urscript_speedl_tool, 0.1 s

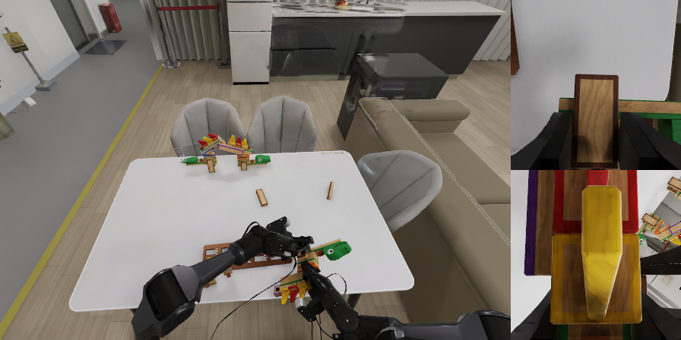R 177 761 279, -23 54 81, -60 -74 32, 31. L 153 743 334, 61 77 20, 78 -62 3, 31. Camera 907, 0 72 69, 100 0 0

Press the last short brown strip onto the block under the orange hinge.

speedl(in_tool([0.000, 0.000, 0.000, 0.00, 0.00, 0.00]), a=5) # right
rq_move(255) # right
speedl(in_tool([0.000, 0.000, 0.007, 0.00, 0.00, 0.00]), a=5) # left
rq_move(255) # left
